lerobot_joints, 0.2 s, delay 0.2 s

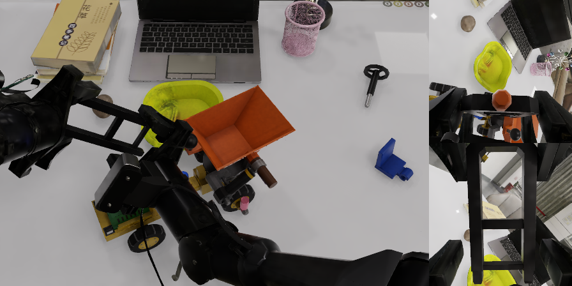R joints 52 106 -60 30 -47 -64, 373 79 200, 84 54 -8, 43 -56 71, 78. L joints -21 83 -71 -1 35 -70, 377 148 254, 72 -28 -64, 42 -56 71, 66. Camera 6 -37 726, 56 -1 -83, -1 -100 0
{"right_j1.pos": 51.6, "right_j2.pos": 106.0, "right_j3.pos": -59.9, "right_j4.pos": 30.5, "right_j5.pos": -46.6, "right_j6.pos": -64.4, "right_grip.pos": 87, "left_j1.pos": -21.2, "left_j2.pos": 83.5, "left_j3.pos": -71.3, "left_j4.pos": -0.8, "left_j5.pos": 35.3, "left_j6.pos": -70.2, "left_grip.pos": 74}

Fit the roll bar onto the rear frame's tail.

{"right_j1.pos": 52.0, "right_j2.pos": 104.9, "right_j3.pos": -58.4, "right_j4.pos": 31.3, "right_j5.pos": -47.2, "right_j6.pos": -64.6, "right_grip.pos": 87, "left_j1.pos": -21.2, "left_j2.pos": 83.5, "left_j3.pos": -71.3, "left_j4.pos": -0.8, "left_j5.pos": 35.3, "left_j6.pos": -70.2, "left_grip.pos": 28}
